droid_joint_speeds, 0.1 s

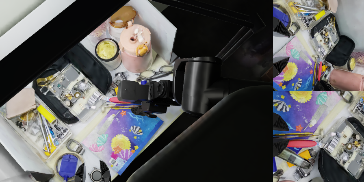R joints 8 -25 35 -112 0 61 15, 283 -101 50, 29 30 -91, 72 -69 0, 16. L joints 2 56 -72 -107 34 -6 30, 230 111 95, 65 -44 -62, -56 -83 0, 41. Camera 144 26 1007, 17 -16 -97, -68 -74 0

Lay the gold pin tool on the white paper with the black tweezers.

[-0.12, 0.02, 0.10, 0.07, 0.02, 0.03, 0.07, 0.84, 0.00, 0.00, 0.00, 0.00, 0.00, 0.00, 0.00, 0.56]
